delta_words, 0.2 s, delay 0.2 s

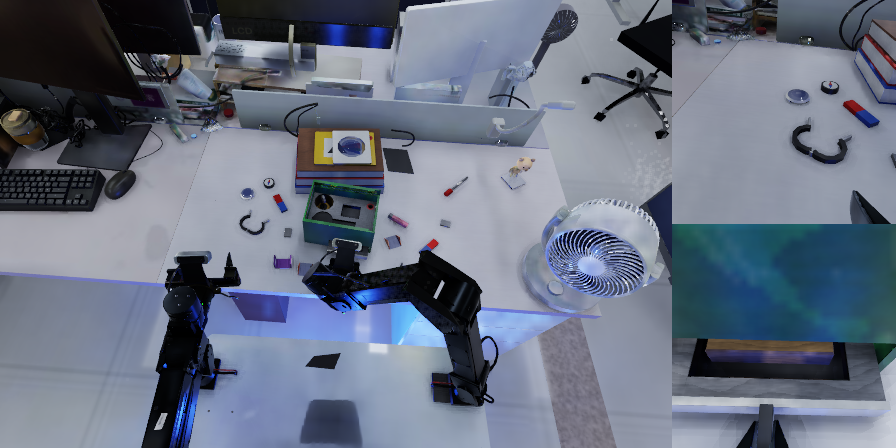R 49 916 442, 15 57 81, 98 0 -18, 6. L -286 814 395, -1 23 97, 100 -4 2, 88. Camera 932, 2 85 52, 100 -2 0

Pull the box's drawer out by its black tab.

R left 7 down 1 near 45 tipnear 1 close 6 L right 0
